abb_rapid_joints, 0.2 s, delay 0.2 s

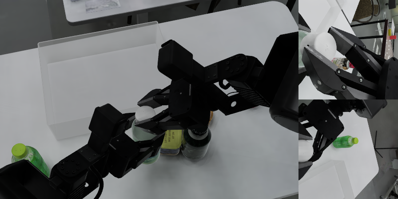R joints -47 -44 48 -114 -45 55 30, 480 -38 266, 25 72 -64, 95 -33 0, 38. L joints -27 34 -46 -112 41 39 -3, 482 -41 204, 50 -75 -43, -83 -56 0, 57. Camera 157 35 867, 50 -12 -85, -24 -97 0
T_ROB_R: MoveAbsJ [-47.0,-44.3,48.2,-113.6,-44.8,55.2,30.4], vmax, fine, tool0;
T_ROB_R: g_MoveTo 37.8;
T_ROB_L: MoveAbsJ [-26.9,33.8,-46.2,-112.5,41.2,39.0,-3.1], vmax, fine, tool0;
T_ROB_L: g_MoveTo 57.2;

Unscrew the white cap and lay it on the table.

T_ROB_R: MoveAbsJ [-55.0,-43.4,58.0,-101.3,-33.6,37.5,55.1], vmax, fine, tool0;
T_ROB_R: g_MoveTo 23.1;
T_ROB_L: MoveAbsJ [-35.5,35.4,-51.8,-101.2,36.2,28.8,-27.9], vmax, fine, tool0;
T_ROB_L: g_MoveTo 42.8;
